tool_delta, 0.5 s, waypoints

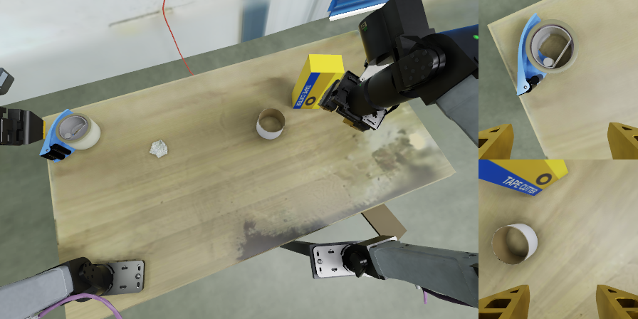R 229 413 247, -3 96 29, 86 18 -49, 45. L -421 407 191, -3 95 32, 100 4 -1, 64. Camera 610, 3 95 31, 100 -3 0

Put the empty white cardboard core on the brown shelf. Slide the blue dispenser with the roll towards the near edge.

R451428600491485555492 L486450598504481509494
